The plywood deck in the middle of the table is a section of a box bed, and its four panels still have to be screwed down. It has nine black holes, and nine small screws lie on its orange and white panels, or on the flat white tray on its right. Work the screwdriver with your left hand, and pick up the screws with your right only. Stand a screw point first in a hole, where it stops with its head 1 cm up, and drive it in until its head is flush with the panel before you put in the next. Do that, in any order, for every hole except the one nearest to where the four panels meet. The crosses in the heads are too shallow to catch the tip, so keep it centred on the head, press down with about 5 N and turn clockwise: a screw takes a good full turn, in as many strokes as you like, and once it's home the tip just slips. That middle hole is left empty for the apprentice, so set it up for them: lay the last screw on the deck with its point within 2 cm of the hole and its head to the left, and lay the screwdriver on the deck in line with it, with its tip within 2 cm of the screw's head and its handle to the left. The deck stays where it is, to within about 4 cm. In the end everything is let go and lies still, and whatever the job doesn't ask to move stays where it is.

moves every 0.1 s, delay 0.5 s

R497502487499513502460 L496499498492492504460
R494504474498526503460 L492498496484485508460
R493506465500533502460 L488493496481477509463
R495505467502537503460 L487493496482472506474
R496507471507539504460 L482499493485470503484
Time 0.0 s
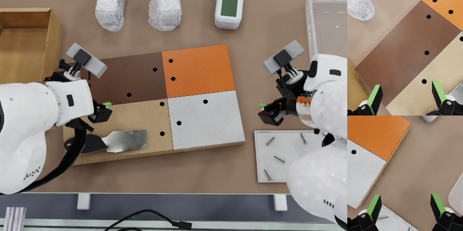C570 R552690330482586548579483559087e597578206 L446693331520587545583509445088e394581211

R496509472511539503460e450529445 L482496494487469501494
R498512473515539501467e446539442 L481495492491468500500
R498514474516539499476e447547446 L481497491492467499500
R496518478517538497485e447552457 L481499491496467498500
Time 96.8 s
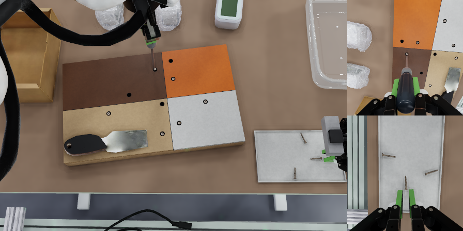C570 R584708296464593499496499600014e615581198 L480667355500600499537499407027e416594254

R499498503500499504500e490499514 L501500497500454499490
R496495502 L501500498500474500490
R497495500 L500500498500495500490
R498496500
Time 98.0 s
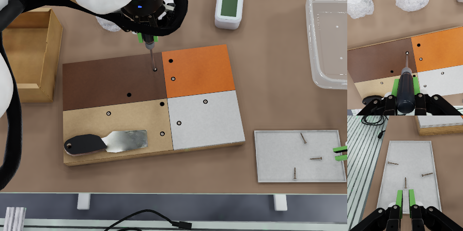C570 R588706297421561496495500600014e618581217 L481666353500600500600500501027e417594252

hold
R488504499 L501503503
R476508498 L501505505
R474513499 L501506505
R481515500 L501506503
R493512501 L500504501
R498510501 L500505501
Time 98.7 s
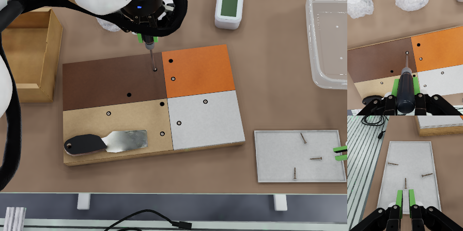C570 R588706296421561496495500600014e618581217 L481667353501600500600499501027e417594252

R501504502 L500505501500520500490
R500501502 L500505501500541500490
R500501502501500500485 L499505501500546500490
R500501501501500500485 L499505501500546500490
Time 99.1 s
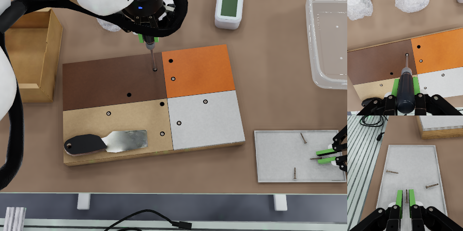C570 R579711296421561496495501600014e616581219 L481668354501600500600499501027e418594253

R500501501500500500487 L500505501500546500490
R500501501500500500495 L500505502500546500490
R500501501500500500495 L500505502500546500490
R500501501500500500495 L500505502500546500490
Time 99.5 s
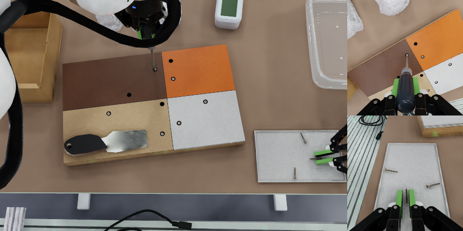C570 R579712296421561496495500600013e613581222 L481669355501600500592499462027e417594253

L501505502500546501490
L501505502499545501490
L501504502499545501490
Re504500498 L500504502499546500490
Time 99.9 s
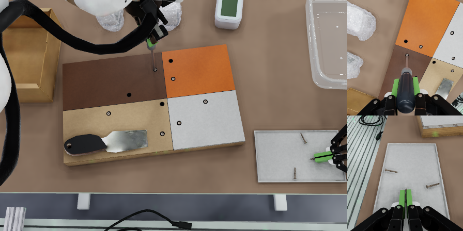C570 R579712296421561496495500600005e613581223 L480669355501600500545499411027e416594253

R496487504501500495495e531502470 L500505501500546500490
R490472507501500490495 L500505501500546500490
R473459517503501479495 L500504501499546500490
R465463521502501470495 L500504501499546500490
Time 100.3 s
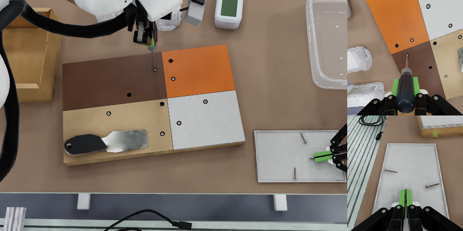C570 R579712296421561496495500600005e613581222 L481669356499600500476500403027e415594254

R451474529502500463495 L500498501499526500490
R447476534502500464495 L500492501500505500490
R454481536503497467495 L493482511500481501490
R458485536503494469495 L484475521500463501490
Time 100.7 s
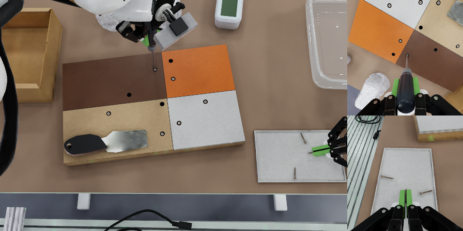C570 R576705299427569497495499600005e620581213 L481669356499600500419500442027e414595255

R455487536504488470495 L475480532499458500490
R452489536506483471495 L473488537499458500490
R451492537508480473495 L475495535499458500490
R452492538510477474495 L479496530500459500490
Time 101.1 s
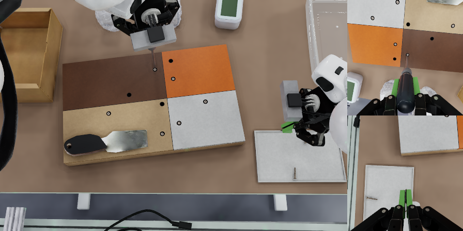C570 R555695311467595499493499600005e609579211 L481667357500600500407500464027e414596257

R452494538513475476495 L490497514500458500490
R451496538515473479495 L497499503499457500490
R452500537514470485495 L503500497499457500490
R453501539511469490495 L501499499500457501490
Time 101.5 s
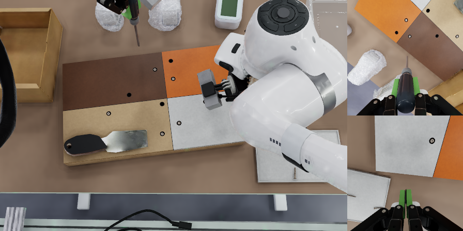C570 R535692326509599504470499595005e587582228 L470660370500600499445499417027e414600263

R456505541506466497495 L499499500500457501490
R456510541503464500495e495515523 L500500500500457500490
R471514530501476501495e498514522 L500500499500457500490
R484517520501489500495 L500500500500457500490
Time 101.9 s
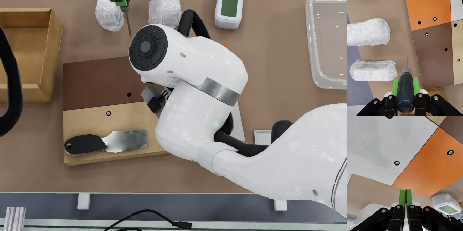C570 R512692341534589531433500574005e569591239 L466659375500600499506499400027e416604267

R491507508500497500495 L500500499500476500490
R497497504 L501500500500495500490
R504492504
R504494502
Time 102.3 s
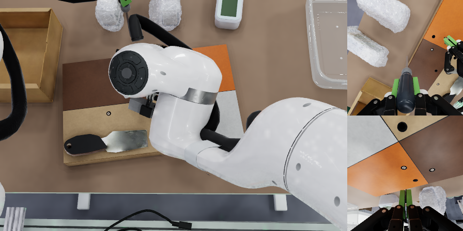C570 R494697356517585550406500533005e562597245 L466659374500600499566499425027e417604266

R503497501
R503496501
R502496501
R501498500
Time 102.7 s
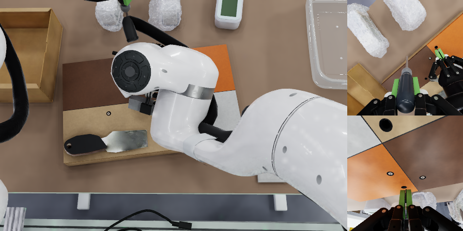C570 R490701359514585551404499527005e560601249 L467659374500600499585499447027e418604266

hold
hold
hold
hold
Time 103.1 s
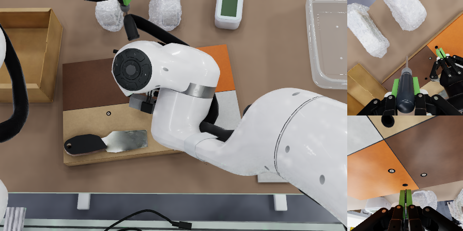C570 R490700359514585551404499527005e561600249 L466659374500600499585499447027e418604266

R500502500 L500500499500481500490
R501506500 L500500499500462500490
R500508501 L501500499500457501490
R499508501 L502500498500457501490
R499507502 L501500499500457500490
R499507502 L500500500501457500490
R499505502 L500501500500457501490
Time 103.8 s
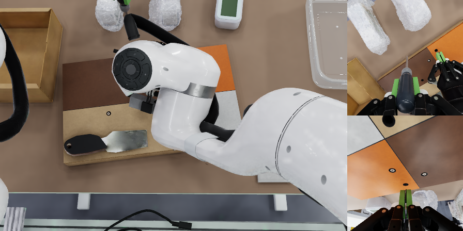C570 R491700359514585551404499528005e561600249 L466659374501600499594499465027e418604266

R499502501 L502501499500457501490
R500498501501500500514 L502500500500457500490
R500498501501500500510 L501499500501457500490
R500489501501500500509 L501500500500457500490
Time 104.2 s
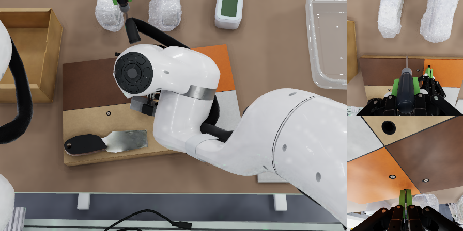C570 R491703359514585551404499528005e560601250 L467659374501600500595499530027e420604266

R500480500 L502500499500457501490
R518481489492508502494 L501500500500457501490
R536490476484517504494 L501499501500457500490
R548495470479523508500 L500500500500476500490
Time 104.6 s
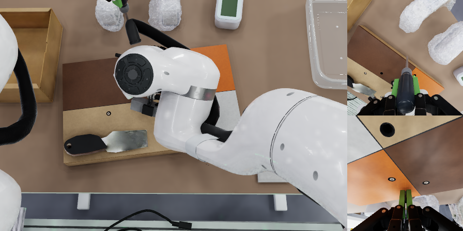C570 R491704359514585552404499528009e560601250 L467659374501600500557500582027e422605265

R548494470479527511500 L499501501500495500490
R547496469481528514500 L519501491
R545497471483528515500 L539501482
R544499470486529515500 L554503475
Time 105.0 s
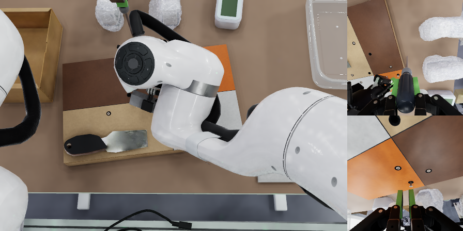C570 R496698356516588545407499537011e564598248 L468659374500600500495500600027e423605265

R543498471488531516500 L550506476
R542499471492532516500 L535512484
R542501472495532516500 L526517489
R541503472498533514500 L511512496
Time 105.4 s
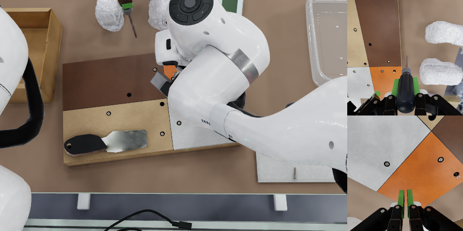C570 R516696344511599512430499571008e575590243 L473659372501600500483500598027e425606264

R540503473499534513500 L501503500
R539504474501534509500 L496498501
R539504475502535506500 L497499500
R535506476501536501500
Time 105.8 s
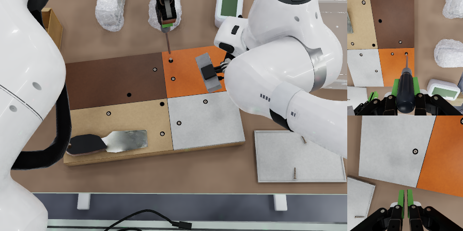C570 R534695332489599496471500596008e587583233 L492663362500600500483500598027e431606261

R535506477499536497500
R532508481496535493500
R530509482495535492500
R525512485492534492500
